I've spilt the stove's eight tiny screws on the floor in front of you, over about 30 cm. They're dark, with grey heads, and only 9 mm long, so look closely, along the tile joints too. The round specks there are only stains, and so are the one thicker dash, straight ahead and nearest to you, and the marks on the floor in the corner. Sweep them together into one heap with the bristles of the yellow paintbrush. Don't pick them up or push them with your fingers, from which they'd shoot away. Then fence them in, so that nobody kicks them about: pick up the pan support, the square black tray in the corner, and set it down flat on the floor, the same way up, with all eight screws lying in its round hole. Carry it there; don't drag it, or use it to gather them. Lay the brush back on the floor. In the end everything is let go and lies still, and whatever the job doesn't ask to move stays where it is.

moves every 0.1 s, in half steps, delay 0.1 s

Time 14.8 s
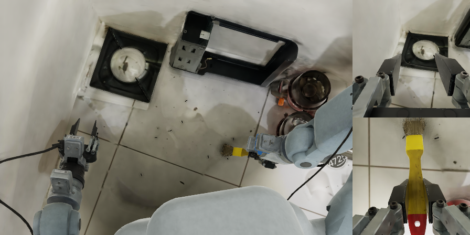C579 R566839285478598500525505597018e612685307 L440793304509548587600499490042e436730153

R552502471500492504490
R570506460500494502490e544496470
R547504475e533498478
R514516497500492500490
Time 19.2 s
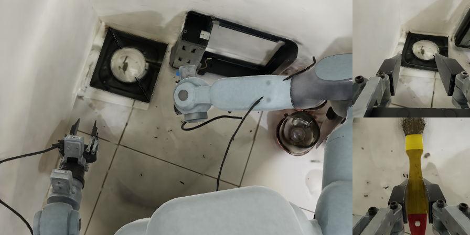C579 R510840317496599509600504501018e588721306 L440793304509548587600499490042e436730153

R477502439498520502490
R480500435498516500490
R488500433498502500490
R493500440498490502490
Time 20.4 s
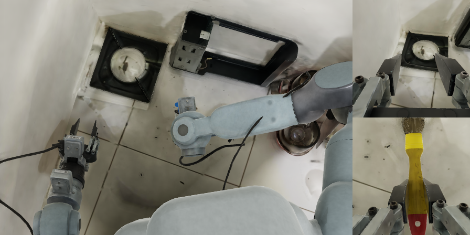C579 R509836297495600508600504504018e590723304 L440793304509548587600499490042e436730153

hold
hold
R527500489502490502490
R553502477502482502490
R572506468502480498490
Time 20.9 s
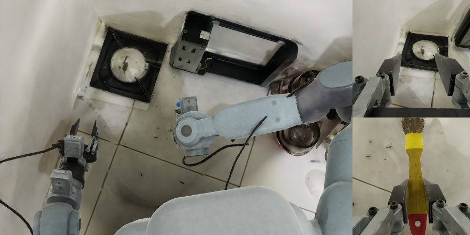C579 R515837295494599509599505509018e595721304 L440793304509548587600499490042e436730153

R566502468502478500490
R566502468502478502490
R568504470504478500490
R566504468502478500490
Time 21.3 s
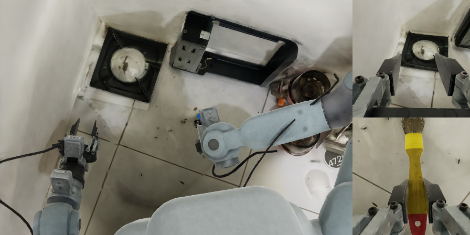C579 R529838291492599511597505524018e606716301 L440793304509548587600499490042e436730153

R568502468502478502490
R570502472502480502490
R570504470502480500490
R568504472502478500490
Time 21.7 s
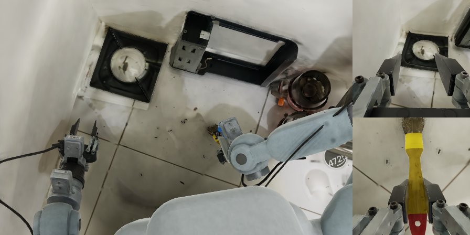C579 R543838286489599513592505539018e617710297 L440793304509548587600499490042e436730153

R568504472502480502490
R570504474502480502490
R574504474502478500490
R569504476502480500490
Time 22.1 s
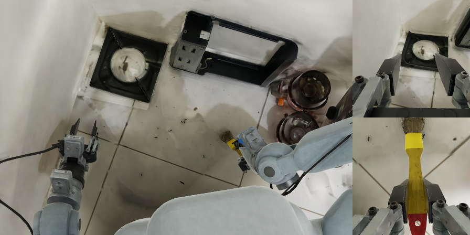C579 R555839282486598513586505551018e625704292 L440793304509548587600499490042e436730153

R569504476502480502490
R571504476502478502490
R569504478502480500490
R540516498500482500490e517488481
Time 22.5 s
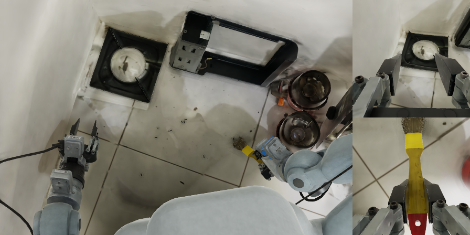C579 R570840278482598513575506566018e633697286 L440793304509548587600499490042e436730153

R513526515500482498490e496504504
R494522536500482498490
R482514539500480500490
R469504558502476500490
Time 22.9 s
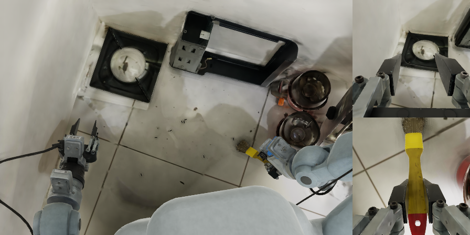C579 R571843282481598509566506575018e632696287 L440793304509548587600499490042e436730153

R460502564502472500490
R469500550502482500490
R469500546502484500490
R459500546500478500490
